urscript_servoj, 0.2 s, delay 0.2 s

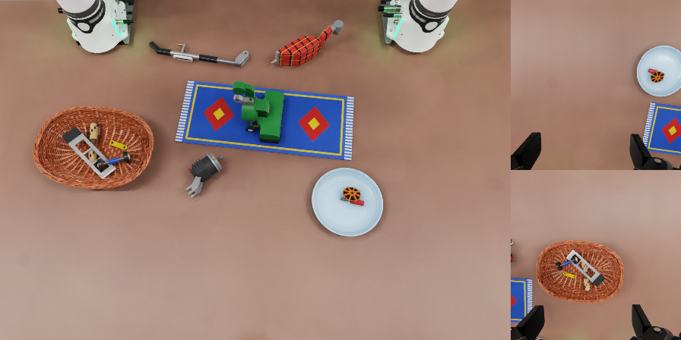R joints 2 1 -4 -84 0 80 0, 525 -532 506, -6 -1 -100, -1 -100 2, 89. L joints -7 -4 6 -92 2 88 -4, 528 532 491, 0 0 -100, 2 -100 0, 89. Camera 844 27 1039, -33 -2 -94, -2 100 -2
servoj([0.0396, 0.0133, -0.0624, -1.4641, -0.0039, 1.3994, 0.0062]) # right
rq_move(0) # right
servoj([-0.1253, -0.0725, 0.1050, -1.6052, 0.0280, 1.5322, -0.0620]) # left
rq_move(2) # left

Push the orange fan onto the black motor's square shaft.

servoj([0.0467, 0.0056, -0.0498, -1.5179, 0.0139, 1.4342, -0.0667]) # right
rq_move(26) # right
servoj([-0.1307, -0.0910, 0.0962, -1.6613, 0.0283, 1.5778, -0.0845]) # left
rq_move(48) # left
